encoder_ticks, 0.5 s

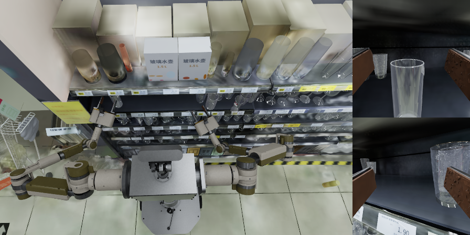R joints -55 32 -110 89 -57 -38, 479 -219 80, 87 43 22, 45 -89 -4, 83. L joints 43 12 -115 85 54 -151, 528 363 162, 92 -30 25, -31 -95 -1, 84. Camera -161 -48 1230, 46 -2 -89, -4 -100 0
1426,2411,798,3058,1397,1617,83,2540,2187,741,3019,2668,333,84

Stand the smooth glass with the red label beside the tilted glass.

1354,2306,730,3105,1293,1553,84,2538,2188,742,3014,2664,335,84
